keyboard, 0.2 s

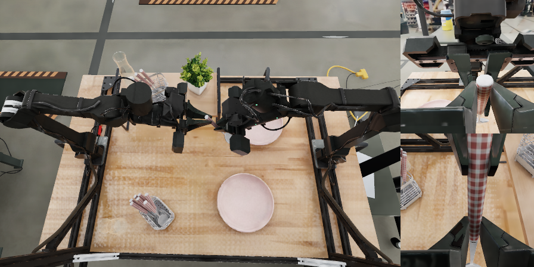R 40 613 272, -75 66 2, 2 0 100, 9. L 8 566 273, 98 18 -3, -3 -1 -100, 11. Camera 910, -2 92 38, 100 2 0

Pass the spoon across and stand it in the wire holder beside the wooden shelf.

R> d1 s1 x9 L> a1 r1 x11
